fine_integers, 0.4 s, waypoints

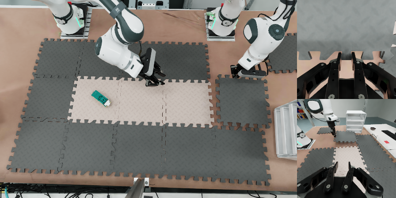R 489 101 227, 9 76 -65, 99 -12 0, 42. L 397 539 95, 7 -2 -100, -5 -100 2, 25. Camera 872 45 1041, -32 -2 -95, -2 100 -1
48908,10051,22676,-18274,-16118,-8433,4201,39720,53894,9523,31165,-792,1059,2509

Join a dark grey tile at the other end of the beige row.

48910,10048,22663,-18267,-16137,-8419,4217,40723,53013,8329,31193,-620,-57,25
